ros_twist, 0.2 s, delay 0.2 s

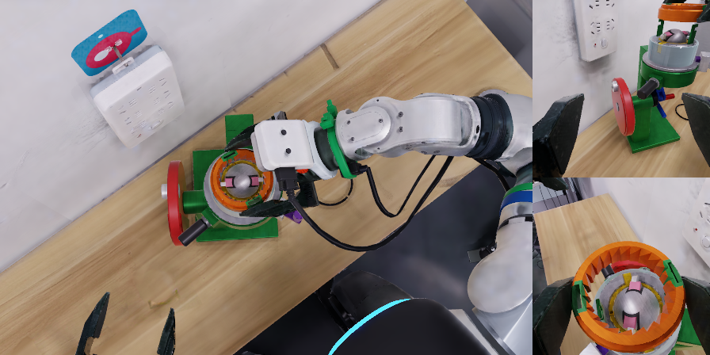R 274 -17 280, 33 81 -49, 92 -40 -3, 71. L 226 167 244, 62 -78 -5, -78 -62 0, 70. Camera 127 59 1050, 17 -12 -98, -60 -80 0

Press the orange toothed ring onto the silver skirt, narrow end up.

right_twist: {linear: {x: -0.001, y: 0.000, z: 0.002}, angular: {x: 0.01, y: 0.02, z: 0.00}}
right_gripper: {position: 0.059}
left_twist: {linear: {x: 0.000, y: 0.000, z: 0.000}, angular: {x: 0.00, y: 0.00, z: 0.00}}
left_gripper: {position: 0.070}
